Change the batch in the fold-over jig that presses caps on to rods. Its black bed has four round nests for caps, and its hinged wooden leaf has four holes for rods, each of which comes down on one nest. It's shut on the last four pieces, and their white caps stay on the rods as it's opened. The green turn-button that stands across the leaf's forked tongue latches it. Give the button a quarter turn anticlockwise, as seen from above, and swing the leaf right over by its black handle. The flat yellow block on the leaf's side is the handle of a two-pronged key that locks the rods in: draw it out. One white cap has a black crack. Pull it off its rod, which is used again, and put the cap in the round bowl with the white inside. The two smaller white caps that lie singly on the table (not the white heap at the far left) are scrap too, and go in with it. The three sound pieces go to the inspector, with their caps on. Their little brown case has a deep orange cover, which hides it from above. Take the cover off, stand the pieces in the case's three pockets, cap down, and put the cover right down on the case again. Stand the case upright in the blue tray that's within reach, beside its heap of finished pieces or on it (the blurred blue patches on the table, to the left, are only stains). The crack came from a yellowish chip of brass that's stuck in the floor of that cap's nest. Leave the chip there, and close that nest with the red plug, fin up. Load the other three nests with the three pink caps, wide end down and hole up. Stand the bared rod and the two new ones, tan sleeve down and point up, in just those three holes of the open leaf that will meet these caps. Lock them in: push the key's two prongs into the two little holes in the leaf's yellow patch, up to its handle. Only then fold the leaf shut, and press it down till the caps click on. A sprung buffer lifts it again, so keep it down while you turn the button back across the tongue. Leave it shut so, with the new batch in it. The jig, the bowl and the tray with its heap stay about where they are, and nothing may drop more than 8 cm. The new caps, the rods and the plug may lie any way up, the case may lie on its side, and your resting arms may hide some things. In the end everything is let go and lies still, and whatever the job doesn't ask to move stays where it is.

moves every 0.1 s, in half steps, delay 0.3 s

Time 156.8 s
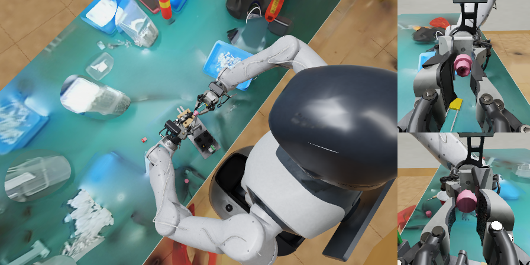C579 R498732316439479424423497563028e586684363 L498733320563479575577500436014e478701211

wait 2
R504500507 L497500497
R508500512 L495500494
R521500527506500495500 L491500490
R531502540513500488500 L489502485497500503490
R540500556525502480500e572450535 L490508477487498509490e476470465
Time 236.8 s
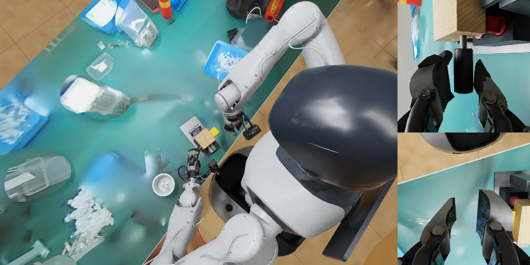C579 R546751301526591467421500438023e574637358 L496768284507538592530587462022e475682174

L499514496
L500512494
L500512494
L500514494
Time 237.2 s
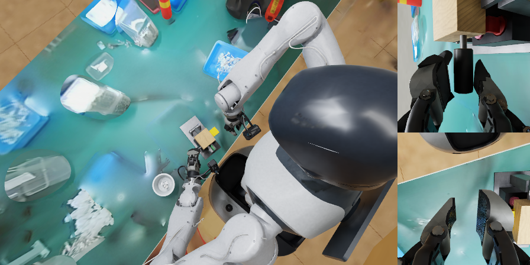C579 R546751301526591467421500438023e574637358 L496768284507537592530588462022e475682174

L500514494
L500514494
L499514496
L499514496
L499516493
L499514493
L499514493
L499514493494498500490
R490500492 L499516493494498500490
R481500485 L499516493
R452498465e444488453 L499516493
R429498448501496499500e423488432 L499514493
R411506443504492499500 L499514493
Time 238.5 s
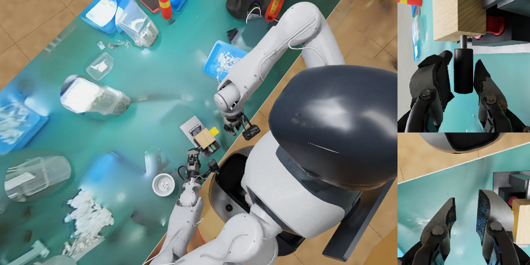C579 R545751301526591467421500439023e572637357 L496768284507537593530588463022e475683175

R406512432500494500500 L499514493
R424520440 L499514493
R444522453500496500500e445514431 L499514493
R474516475e463494442 L499514493
